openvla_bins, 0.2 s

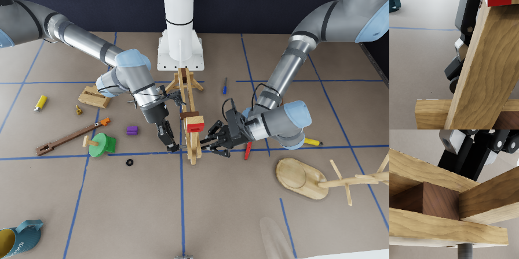R -74 62 575, 37 86 36, 10 35 -93, 18. L 33 55 589, -82 32 47, -12 -90 41, 20. Camera 703, 5 -41 -91

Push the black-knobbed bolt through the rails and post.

129 128 128 136 127 129 1 128 128 128 128 128 128 58
